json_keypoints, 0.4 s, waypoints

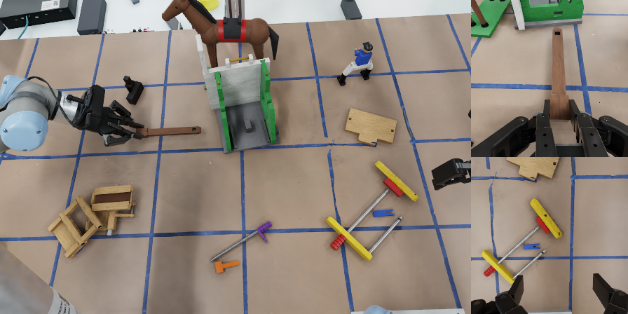R 356 -427 209, 0 0 -100, 0 -100 0, 87. L 599 289 41, 3 -70 -71, -100 -4 0, 26. Camera 175 -20 791, 40 4 -91, -2 -100 -5
{"right": {"points": [355.8, -428.0, 328.5, 355.4, -374.0, 208.7, 355.9, -480.9, 208.3]}, "left": {"points": [596.1, 373.6, 125.9, 576.0, 288.2, 40.8, 622.1, 290.0, 40.7]}}

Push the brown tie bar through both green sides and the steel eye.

{"right": {"points": [473.0, -341.6, 329.2, 472.9, -289.3, 208.5, 480.3, -396.7, 210.0]}, "left": {"points": [596.5, 377.9, 124.9, 589.1, 293.0, 39.8, 609.5, 293.8, 39.7]}}
